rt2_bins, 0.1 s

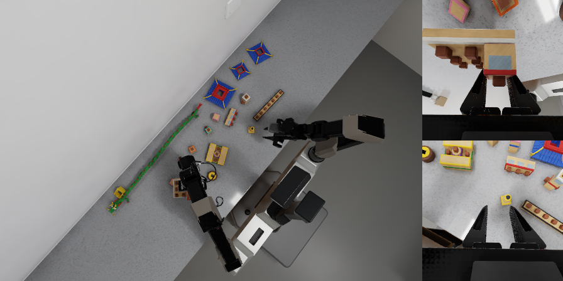R 258 -201 154, 61 35 -71, 50 -87 0, 37. L 347 232 118, -5 32 -95, -69 -70 -20, 31. Camera 294 142 1303, 11 -12 -99, -75 -67 0

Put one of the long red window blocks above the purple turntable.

0 128 128 128 128 128 128 162 125 122 128 134 129 108 255
